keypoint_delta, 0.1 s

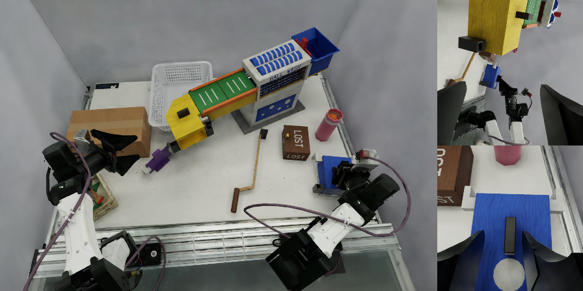R 418 815 384, 6 35 94, 100 2 -7, 42. L -266 673 391, 56 27 79, 14 -96 22, 82. Camera 932, -1 86 51, 100 1 0

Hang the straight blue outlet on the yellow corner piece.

R503506506516501501506498498 L500500500501495501499504500
